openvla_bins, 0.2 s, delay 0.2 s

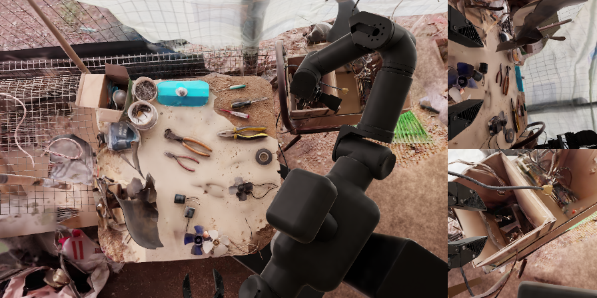R 334 -215 1404, 27 -11 96, -40 89 21, 44. L -78 405 1170, -18 -91 37, 97 -9 23, 86. Camera 1418, 0 -17 -99

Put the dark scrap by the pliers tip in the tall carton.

119 132 104 128 128 128 104 128 128 128 128 128 128 203
